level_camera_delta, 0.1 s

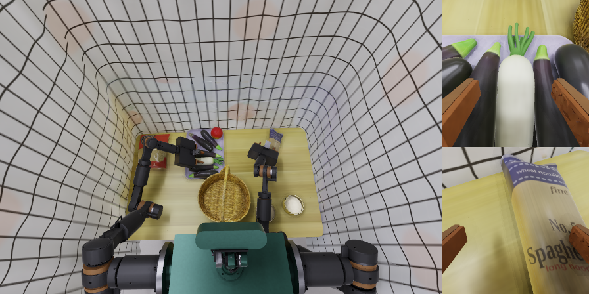R 241 1096 494, 34 63 70, 91 -2 -42, 72. L -108 1076 424, 74 67 2, 3 0 -100, 49. Camera 1155, -1 91 41, 100 1 0

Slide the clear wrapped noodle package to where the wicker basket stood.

R492503500500501502500 L500500500500500500499
